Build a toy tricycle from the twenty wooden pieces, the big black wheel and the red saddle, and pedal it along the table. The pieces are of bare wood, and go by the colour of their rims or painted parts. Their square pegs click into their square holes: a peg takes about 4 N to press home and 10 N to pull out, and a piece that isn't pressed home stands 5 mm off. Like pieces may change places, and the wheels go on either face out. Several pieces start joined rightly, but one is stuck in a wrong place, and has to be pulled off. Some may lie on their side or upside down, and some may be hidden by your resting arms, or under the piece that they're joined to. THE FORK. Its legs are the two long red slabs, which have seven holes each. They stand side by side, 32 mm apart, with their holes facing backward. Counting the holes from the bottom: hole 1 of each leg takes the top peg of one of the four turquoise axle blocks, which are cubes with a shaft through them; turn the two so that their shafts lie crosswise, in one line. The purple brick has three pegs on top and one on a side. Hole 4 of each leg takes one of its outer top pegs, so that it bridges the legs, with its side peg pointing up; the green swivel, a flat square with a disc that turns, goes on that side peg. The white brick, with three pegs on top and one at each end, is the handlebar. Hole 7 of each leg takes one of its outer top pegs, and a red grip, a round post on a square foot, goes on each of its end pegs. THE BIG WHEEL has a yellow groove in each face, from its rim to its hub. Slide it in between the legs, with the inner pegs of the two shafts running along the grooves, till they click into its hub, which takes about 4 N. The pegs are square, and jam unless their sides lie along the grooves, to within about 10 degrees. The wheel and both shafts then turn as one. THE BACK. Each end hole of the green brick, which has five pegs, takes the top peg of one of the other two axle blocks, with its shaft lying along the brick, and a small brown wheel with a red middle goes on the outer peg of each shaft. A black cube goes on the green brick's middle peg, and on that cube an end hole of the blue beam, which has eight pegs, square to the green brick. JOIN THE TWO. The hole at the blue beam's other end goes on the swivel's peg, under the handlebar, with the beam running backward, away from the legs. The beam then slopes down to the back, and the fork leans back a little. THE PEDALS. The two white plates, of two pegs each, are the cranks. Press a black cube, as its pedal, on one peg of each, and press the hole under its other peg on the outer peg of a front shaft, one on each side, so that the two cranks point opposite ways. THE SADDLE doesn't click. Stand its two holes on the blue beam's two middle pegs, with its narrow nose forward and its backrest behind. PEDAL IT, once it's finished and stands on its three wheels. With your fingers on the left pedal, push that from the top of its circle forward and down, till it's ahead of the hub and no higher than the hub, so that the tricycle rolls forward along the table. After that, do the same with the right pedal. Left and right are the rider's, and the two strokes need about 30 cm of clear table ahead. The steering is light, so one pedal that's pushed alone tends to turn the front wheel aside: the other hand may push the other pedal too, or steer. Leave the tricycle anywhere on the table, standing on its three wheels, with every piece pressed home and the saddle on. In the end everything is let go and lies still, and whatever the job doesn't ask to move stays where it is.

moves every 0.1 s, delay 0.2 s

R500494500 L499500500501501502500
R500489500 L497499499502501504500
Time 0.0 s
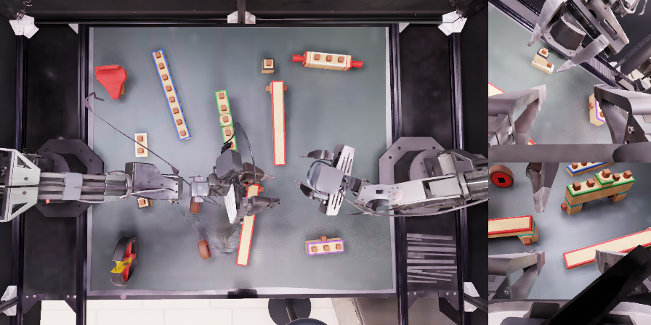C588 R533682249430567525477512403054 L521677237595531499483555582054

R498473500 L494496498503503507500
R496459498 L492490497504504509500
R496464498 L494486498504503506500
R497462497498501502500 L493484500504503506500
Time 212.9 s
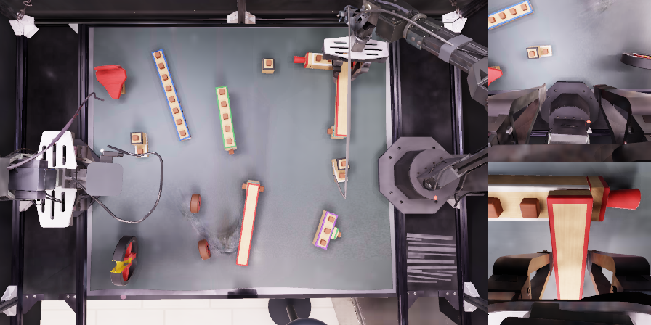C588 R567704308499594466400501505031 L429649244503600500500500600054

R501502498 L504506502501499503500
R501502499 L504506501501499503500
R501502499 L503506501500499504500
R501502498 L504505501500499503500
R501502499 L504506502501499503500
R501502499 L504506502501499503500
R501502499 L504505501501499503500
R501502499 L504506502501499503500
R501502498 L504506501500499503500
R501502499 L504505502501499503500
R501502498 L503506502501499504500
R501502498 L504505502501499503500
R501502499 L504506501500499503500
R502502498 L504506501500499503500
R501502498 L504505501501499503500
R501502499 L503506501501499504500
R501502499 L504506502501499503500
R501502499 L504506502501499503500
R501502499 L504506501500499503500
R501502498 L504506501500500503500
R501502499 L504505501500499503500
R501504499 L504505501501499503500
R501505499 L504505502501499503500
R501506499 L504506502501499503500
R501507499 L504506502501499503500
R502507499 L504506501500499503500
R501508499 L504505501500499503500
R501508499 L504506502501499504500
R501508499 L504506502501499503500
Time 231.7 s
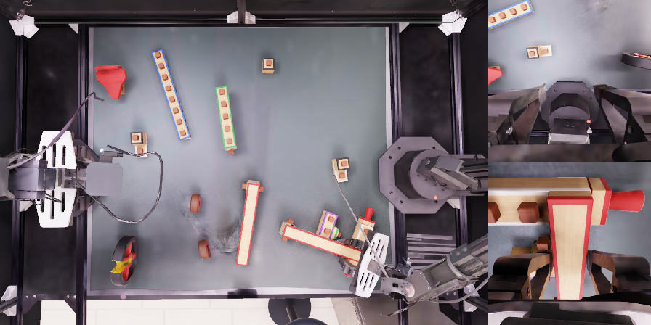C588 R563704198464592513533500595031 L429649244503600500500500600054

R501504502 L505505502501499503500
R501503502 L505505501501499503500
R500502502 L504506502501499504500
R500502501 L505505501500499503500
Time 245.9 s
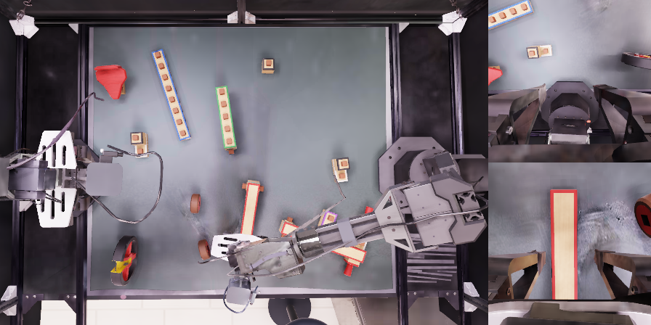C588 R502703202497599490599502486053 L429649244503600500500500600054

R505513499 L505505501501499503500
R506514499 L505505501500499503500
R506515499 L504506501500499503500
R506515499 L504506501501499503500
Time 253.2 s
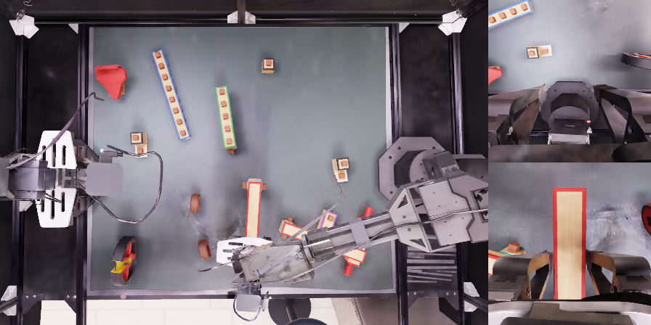C588 R507693202502600491600498495031 L429649244503600500500500600054

R540493502499479498490 L505505501500499503500
R540494503498480498490 L504505501500499503500
R540495503498480498490 L504505502501499503500
R540496504498480498490 L504506501501499503500
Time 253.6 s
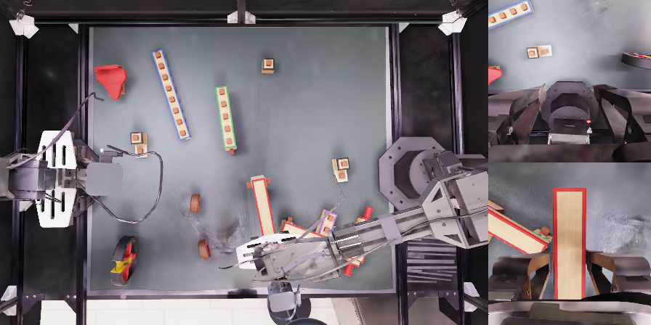C588 R520688205506599491597496523031 L429649244503600500500500600054

R541497504498480498490 L504506502501499504500
R540498504498480498490 L504506501500499504500
R540498504498480498490 L505505501500499503500
R541499504498480498490 L504505501501499503500
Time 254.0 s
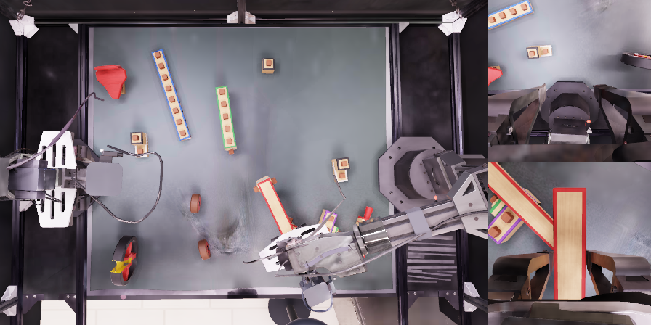C588 R532687207510599490589495546031 L429649244503600500500500600054

R541499504497479498490 L504505502501499503500
R541500505497480497490 L505505502501499503500
R541500505497480497490 L504505502501499503500
R541501505498480497490 L504505501500499503500
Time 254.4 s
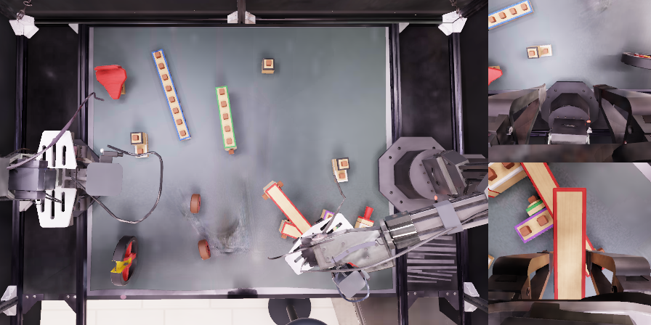C588 R544687209514599490574496567031 L429649244503600500500500600054

R542502505498480497490 L505505501500499503500
R543502505497480496490 L504506502501499503500
R541503506497481496490 L504505502501499503500
R537504505498484496490 L505505502501499503500
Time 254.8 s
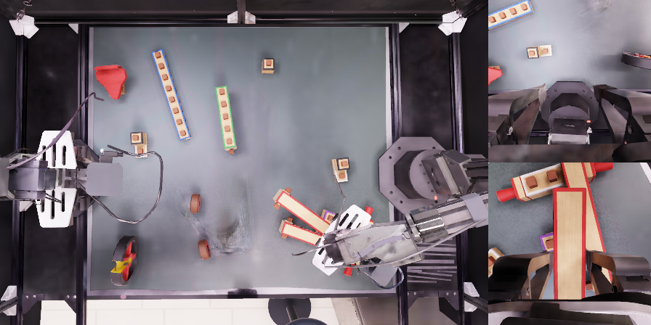C588 R556686211517598490555499583031 L429649244503600500500500600054

R529504504499488496490 L505505502501499503500
R521509503499492497490 L504506501500499503500
R516513503500495497490 L505505501500499503500
R514516502500496497490 L505505502501499503500
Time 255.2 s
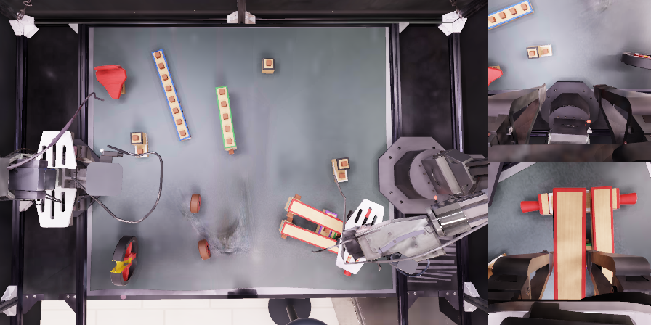C588 R565686212520597490541501591031 L429649244503600500500500600054

R511514501500496497490 L504506501501499503500
R511512502501497497490 L505505501501499503500
R509512502501498497490 L504505502501499503500
R508513502501499497490 L504505501500499503500
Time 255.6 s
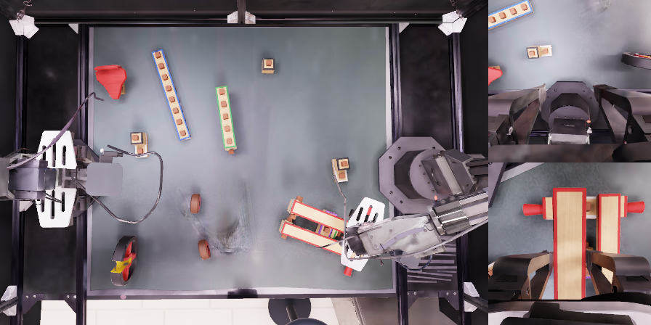C588 R568690212521597490536502593031 L429649244503600500500500600054

R507514502501499497490 L505505501500499503500
R508513502502499496490 L505505502501499503500
R507510502501499496490 L504506501501499504500
R507508502501499496490 L504505501501499503500
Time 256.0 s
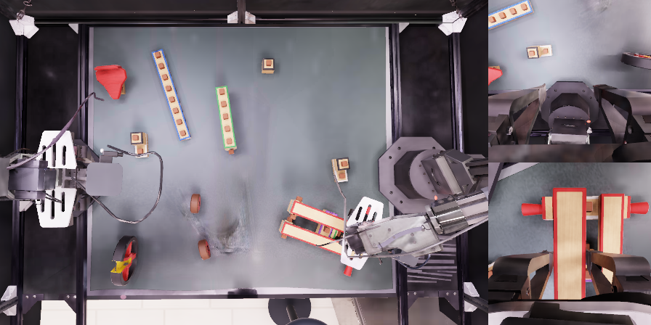C588 R568692212521597490535503594031 L429649244503600500500500600054

R508506502501500497490 L504506502501499503500
R508505502502500497490 L505505501500499503500
R507505502502500497490 L505505501500499503500
R506505502501500497490 L505505501501499503500
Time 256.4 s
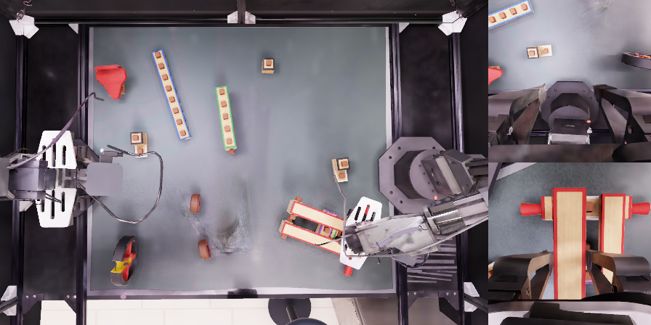C588 R568693212521597490535502594031 L429649244503600500500500600054

R506504502501499497490 L505505501501499503500
R507504502501499497490 L504506502501499503500
R507505503502500497490 L504505502501499503500
R506505502502500497490 L504505501500499503500
R507504502502499497490 L504506501500499503500
R507505502501499497490 L505505501501499503500
R507505502501499497490 L505505502501499503500
R507505502501500497490 L505505502501499503500
R507504502501500497490 L504506502501499503500
R507504503501500497490 L504506501500499503500
R507504503501500497490 L505505501500499503500
R507504503501500497490 L504505502501499503500
R507504502501500497490 L505505502501499503500
R507504502502499497490 L505505502501499503500
R507504502501500497490 L505505501500499503500
R507504503501499497490 L505505501500499503500
R507504503501500497490 L505505502501499503500
R507504503501500497490 L505505501501499503500
R507504502501500497490 L505505502501499503500
R507508503502499498490 L504505502501499503500
R506512503502499499490 L505505502501499503500
R506515504 L505505501500499503500
R506515503 L505505501500499503500
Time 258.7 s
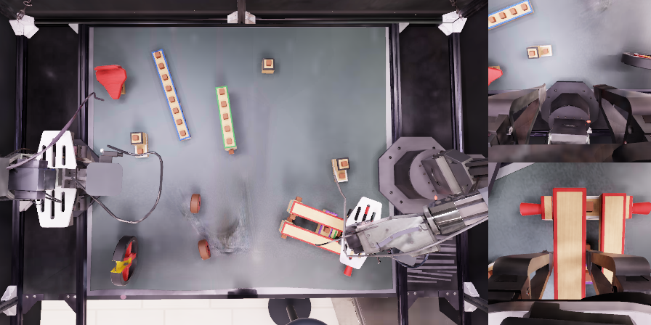C588 R568693212521597490535503594031 L429649244503600500500500600054

R507512503502499498490 L504506501501499503500
R507512503502498498490 L504505502501499503500
R508513503502499497490 L505505502501499503500
R508513503502499497490 L504506502501499504500
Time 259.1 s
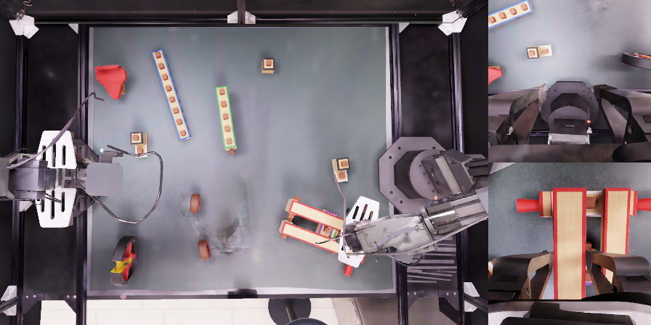C588 R568696212519598490535503594031 L429649244503600500500500600054

R508511502501499496490 L504506501500499503500
R508510503501499496490 L505505501500499503500
R508508502501499497490 L505505502501499503500
R508507503502500497490 L505505502501499503500
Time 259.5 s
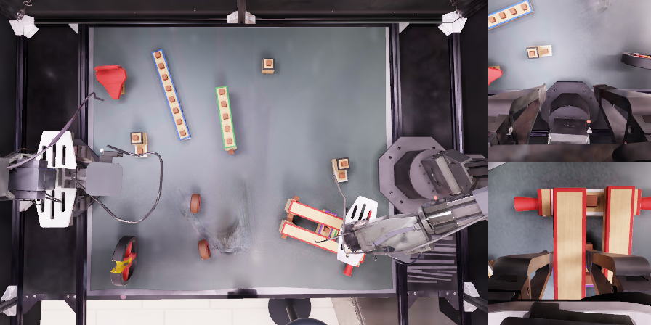C588 R568699212519598490534503594031 L429649244503600500500500600054

R508506503502499497490 L504506501501499504500
R508506503502499496490 L505505501500499503500
R508506502501499497490 L505505501500499503500
R508506502501499497490 L504506502501499503500
R508505503501500497490 L505505501501499503500
R508505503502500496490 L505505502501499503500
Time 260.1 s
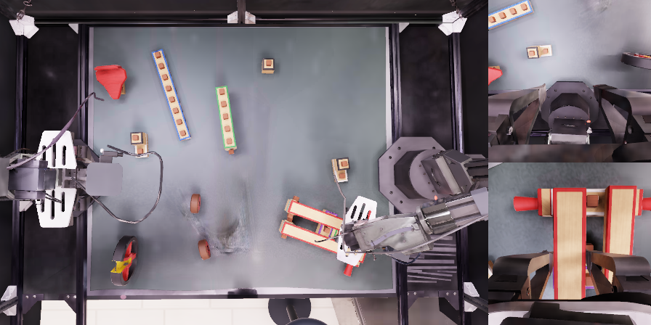C588 R568699212518598490534503594031 L429649244503600500500500600054

R509505503502499496490 L505505501500499503500
R508504503502499497490 L504506501500499503500
R507504503501499497490 L504505502501499503500
R507504502501500497490 L504505501501499503500
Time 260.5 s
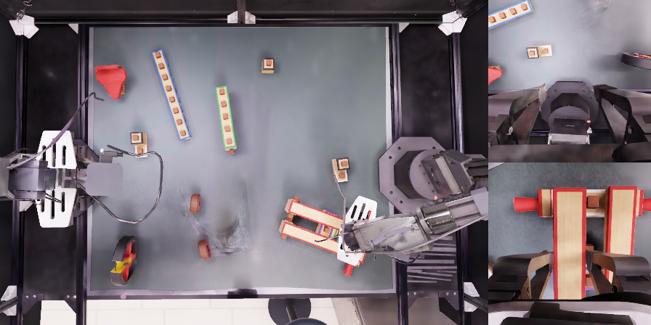C588 R568699213519598490534503594031 L429649244503600500500500600054

R507504502501500497490 L505505502501499503500
R507505503502500497490 L505505502501499503500
R507504503501500497490 L505505501500499503500
R507504503501500497490 L505505501500499503500
R507505503502500497490 L504506502501499503500
R507505503502499497490 L505505501501499503500
R507505503501499497490 L505505502501499503500
R507504502501500497490 L505505501500499503500
R507504502501500497490 L505505501500499503500
R507505503502500497490 L504506502501499503500
R507504502501500497490 L505505502501499503500
R507505503501500497490 L505505501501499503500
R507504503501500497490 L505505501500499503500
R508505503502500497490 L504505501500499503500
R508505503502500497490 L505505502501499503500
R509505504502499497490 L505505501501499503500
R511505504501499497490 L504505502501499503500
R513504504501499497490 L505505501500499503500
R513504505501500497490 L505505501500499503500
R511503504 L505505502501499503500
R509503503 L504506501501499503500
R508503503 L504505502501499503500
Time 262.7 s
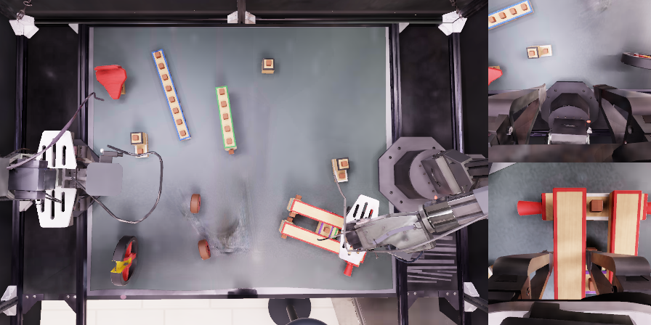C588 R569700213519598491534502594031 L429649244503600500500500600054

R508504502501499497490 L505505501500499503500
R508504503501499497490 L505505501500499503500
R508504502501500497490 L505505502501499503500
R508504503502500497490 L505505502501499503500
R508504503502499497490 L505505501501499503500
R508504503501499497490 L505505502501499503500
R508503503 L505505501500499503500
R508504503 L505505501500499503500
R508504503 L504506502501499503500
R508504503502500497490 L505505501501499503500
R507503503501500497490 L505505501501499503500
R507503503 L505505501500499503500
R508503502 L504506501500500504500
R507503502 L505505502501499503500
R507503503 L504506501501499504500
R507503503 L504506501501499503500
R507503503 L504505501500499503500
R507503503 L504505502501499503500
R507503503 L504506501501499503500
R508504503502500497490 L505505502501499503500
R507503502 L505505501500499503500
R506503502 L505505501500499503500
R505503502 L504505502501499503500
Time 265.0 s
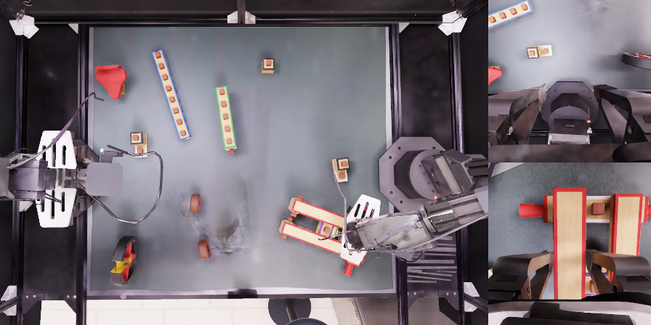C588 R570700213520598491534502594031 L429649244503600500500500600054

R504503501 L505505501501499503500
R504503500 L505505502501499503500
R504503500 L505505501500499503500
R503504501 L505505501500499503500
R503503500 L504506501501499503500
R503502501 L504506502501499503500
R503502501 L504505502501499503500
R502502501 L505505502501499503500
R503503501 L505505501500499503500
R503503501 L504505501500499503500
R503502501 L504505501501499503500
R503502501 L505505501501499503500
R503503501 L505505502501499503500
R503503501 L504505501500499503500
R503503501 L505505501500499503500
R503503501 L504505502501499503500
R503503500 L504506501501499503500
R502502500 L505505502501499503500
L504505502501499503500
R502501501 L505505501500499503500
